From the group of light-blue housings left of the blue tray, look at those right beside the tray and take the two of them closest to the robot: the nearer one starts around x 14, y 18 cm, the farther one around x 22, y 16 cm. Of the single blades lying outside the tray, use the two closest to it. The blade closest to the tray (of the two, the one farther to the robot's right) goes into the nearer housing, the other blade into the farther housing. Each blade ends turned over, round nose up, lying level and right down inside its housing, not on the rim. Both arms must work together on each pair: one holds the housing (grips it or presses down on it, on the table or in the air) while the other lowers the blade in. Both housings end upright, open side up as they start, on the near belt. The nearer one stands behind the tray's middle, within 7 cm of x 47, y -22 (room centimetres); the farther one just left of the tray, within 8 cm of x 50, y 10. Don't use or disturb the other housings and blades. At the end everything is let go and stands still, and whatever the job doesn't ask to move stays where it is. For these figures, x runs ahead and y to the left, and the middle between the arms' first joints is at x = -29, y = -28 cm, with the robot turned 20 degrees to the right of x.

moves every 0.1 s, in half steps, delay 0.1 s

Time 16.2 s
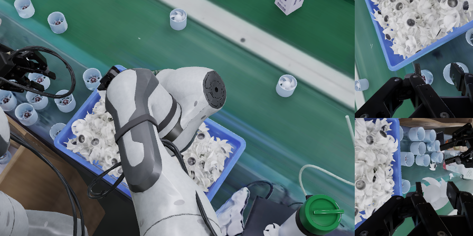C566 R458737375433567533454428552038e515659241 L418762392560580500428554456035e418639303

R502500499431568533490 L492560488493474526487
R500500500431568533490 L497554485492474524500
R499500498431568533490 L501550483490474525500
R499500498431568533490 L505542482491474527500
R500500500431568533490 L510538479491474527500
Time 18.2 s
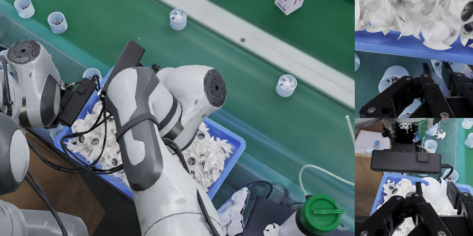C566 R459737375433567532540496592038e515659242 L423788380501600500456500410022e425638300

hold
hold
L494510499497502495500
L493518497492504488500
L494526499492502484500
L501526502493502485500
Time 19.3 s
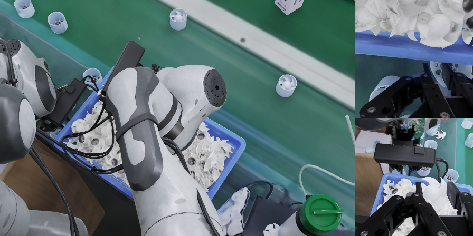C566 R459737375433567532540496592038e515659242 L422796379515599492453500412022e425641312

L500512500
L500516500
L501510502500500500478
L502504503500500500478
L501502502500500500480
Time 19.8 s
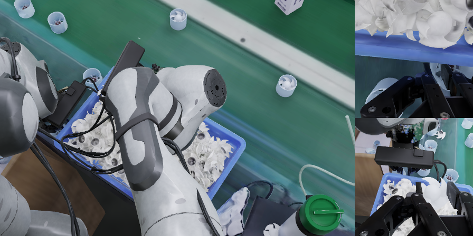C566 R459737375433567532540496592038e515659242 L421798379515599492453500412010e425642314

L501502502500500500490
L500502500500500500495
L500502500500500500495
R508502502500504500490 L496494505500500500495
R518506502500506500490 L493486507500502500495
R523510502500506500490 L484460515500504500495
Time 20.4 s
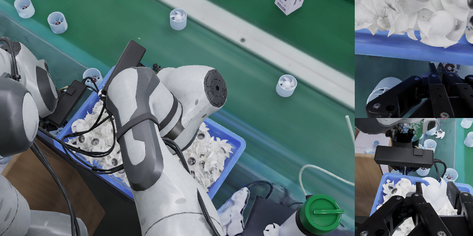C566 R460738375434567534542496591038e516659242 L421797380515599492452500412006e425641312

R520510501500506500490 L478440521499506498495
R519508504501506502490 L483430525499506498495
R520508501501508502490 L493438526498506501495
R523508502501506502490 L515444526499506503495
R520508501502506499490 L526446529500506500495
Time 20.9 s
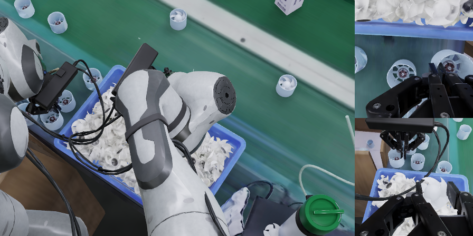C566 R466740376436567537547497588038e517658241 L419782387515599491447500415006e424639305

R519508504500506500490 L537450528500506500495
R521510503500508500490 L539456527498506501495
R523508502501508502490 L546458527498506501495
R522508500501506502490 L546458527500506500495
R520508501500506500490 L548462526500506500495
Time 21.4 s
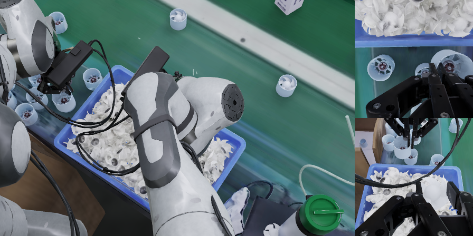C566 R472742376438567541552497585038e518658241 L431771395514598490442500419006e425639303

R522510505500506500490 L551466524498506501495
R519508504500506500490 L552468526498506501495
R520508501501506502490 L551470527
R521508503501508502490 L551474527500504500495
R520510501500508500490 L555476526500506500495
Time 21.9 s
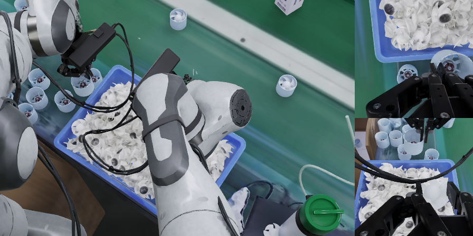C566 R477744377440567544557498582038e519657241 L445763402514598490438500422006e428639305

R521510503502506499490 L557482525498506501495
R521508503500506500490 L560484526498506501495
R523508502501506502490 L560488526
R521508503501506502490 L558492524500504500495
R520508501500506500490 L561500520500506500495
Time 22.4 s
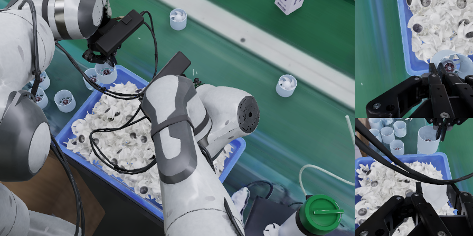C566 R483747378442567547562498579038e520657241 L461760409513599489433500426006e432641311

R520510501500506500490 L561504520500506500495
R521508503500508500490 L561510520500506500495
R523508502500508500490 L561512520
R521508503502506499490 L560518519500504500495
R521508503501506502490 L560518516500506500495
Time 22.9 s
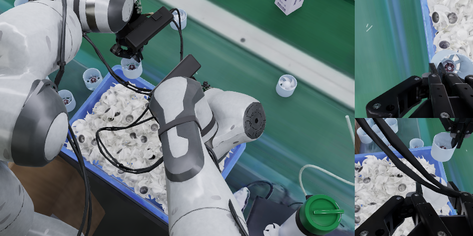C566 R488749379445567550566498575038e520657242 L478763413512598488429500429006e437645319

R523510502501506502490 L557520515500506500495
R523510502500506500490 L557522515500506500495
R521510503500508500490 L559522514501504502495
R519508504500508500490 L559524514501504502495
R521510503500506500490 L556522514501506502495
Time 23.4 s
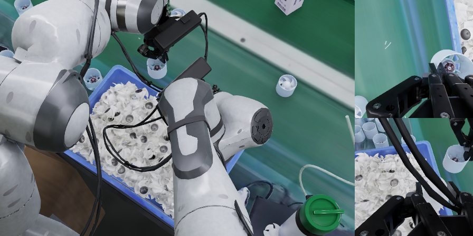C566 R494751379448567553571499571038e521657242 L495770416512598487425500434006e444650327

R523510502500506500490 L555522515500506500495
R524510504502508499490 L557524515500506500495
R521510503502508499490 L558524513501506502495
R518510502500506500490 L558524513501504502495
R522510505500506500490 L558522513501504502495
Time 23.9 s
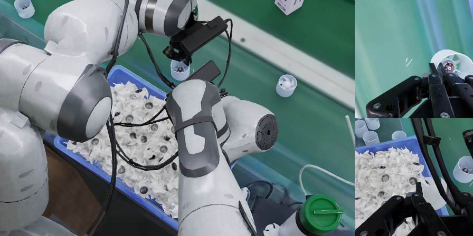C566 R499753380451567555575500567038e522657243 L511777418511598486421500438006e451657335

R525510505500506500490 L556524514500506500495
R521512503500506500490 L556526514499506503495
R521512503500508500490 L555528512499506503495
R522512505502508499490 L555528512501506502495
R522512505502506499490 L551534512500506500495
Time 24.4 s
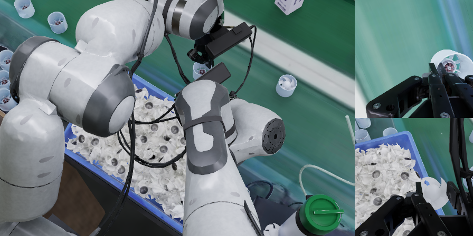C566 R505755381454567558578500562038e523657244 L527786420510598485418500443006e459667341

R519510504500506500490 L542534513
R514506503 L525522510500502500495
R521510503500506500490 L510512505
R531516504500510500490 L500510504501502502495
R535518506500510500490 L500516504
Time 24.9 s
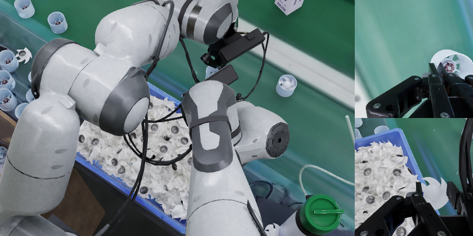C566 R511758381457567560582501557038e523658245 L533793422510598485416500445006e463674345

R525512505502508499490 L503516505
R518508505502506499490 L502506503502502499495
R514508503500506500490 L500502504
R514508503 L499502503
R508504502 L499508503
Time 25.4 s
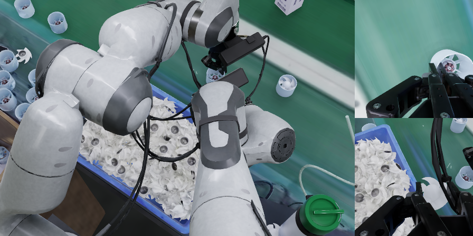C566 R516759382460567562585501553038e523658246 L534796422509598485416500446006e464676346

L499510503500502500495
L499510503
L498504504501502502517
L498506504501500502517
L498504504501500502516
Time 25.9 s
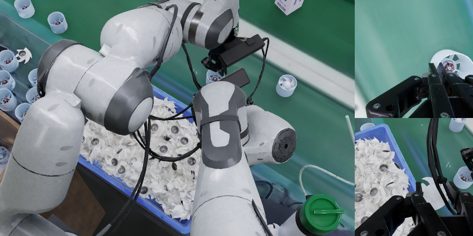C566 R516760382460567562585501553038e524658246 L534799422509598485415499447015e465677347

L499498506502500499507
L499492506
L497494502
L497498499
hold
